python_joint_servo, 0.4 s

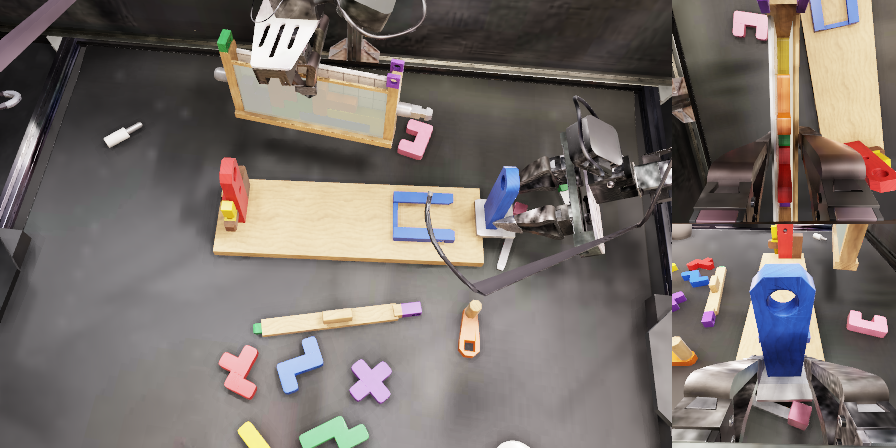R joints -67 10 62 98 55 -159, 177 -204 52, -6 87 -50, 100 7 0, 34. L joints 34 24 -16 -6 73 40, 265 39 159, -2 -17 -99, -99 14 0, 19. Camera -168 -42 699, 42 5 -90, 11 -99 -1
right.servo_j([-1.162, 0.179, 1.080, 1.712, 0.966, -2.778])
right.gripper.move(0.034)
left.servo_j([0.597, 0.416, -0.272, -0.100, 1.267, 0.701])
left.gripper.move(0.019)

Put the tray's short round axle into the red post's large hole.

right.gripper.move(0.000)
left.servo_j([0.447, 0.430, -0.295, -0.067, 1.256, 0.441])
left.gripper.move(0.000)
